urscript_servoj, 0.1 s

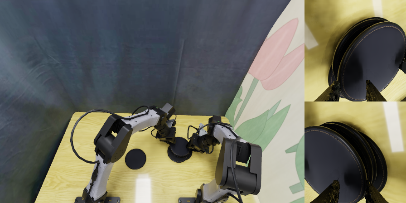R joints -15 89 49 -49 -29 2, 260 -213 48, 14 47 -87, -26 -83 -49, 31. L joints -41 121 92 -49 26 -29, 286 -118 56, -15 -45 -88, -23 -85 48, 30. Camera -116 -5 816, 68 -1 -74, 0 -100 1
servoj([-0.2620, 1.5530, 0.8620, -0.8593, -0.5113, 0.0427]) # right
rq_move(172) # right
servoj([-0.7227, 2.1091, 1.5996, -0.8479, 0.4472, -0.5018]) # left
rq_move(174) # left

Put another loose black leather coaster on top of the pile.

servoj([-0.2566, 1.5427, 0.8682, -0.8729, -0.5480, 0.0497]) # right
rq_move(128) # right
servoj([-0.7284, 2.1111, 1.6008, -0.8223, 0.4732, -0.5062]) # left
rq_move(127) # left
